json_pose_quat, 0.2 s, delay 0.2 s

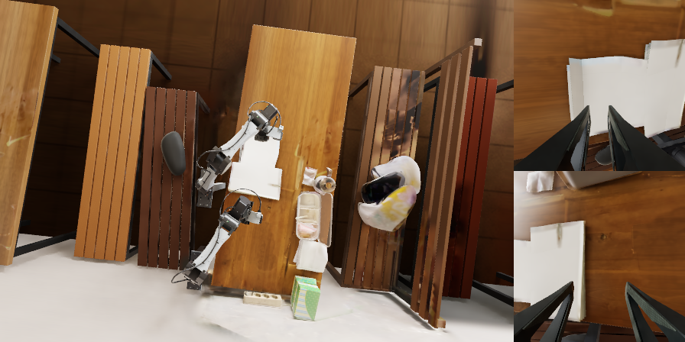R 264 159 125, 41 13 -90, -7 -98 -17, 71. L 300 541 114, 25 -17 -95, -8 -98 16, 26. Camera 278 317 1444, 0 3 -100, 99 11 0
{"right": {"position": [0.264, 0.159, 0.125], "rotation": [0.078, -0.974, 0.051, -0.209], "gripper": 0.071}, "left": {"position": [0.300, 0.541, 0.114], "rotation": [0.084, 0.988, -0.029, 0.129], "gripper": 0.026}}

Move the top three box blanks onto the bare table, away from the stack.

{"right": {"position": [0.266, 0.208, 0.090], "rotation": [0.082, -0.970, 0.066, -0.219], "gripper": 0.070}, "left": {"position": [0.300, 0.570, 0.081], "rotation": [0.120, 0.985, -0.034, 0.120]}}
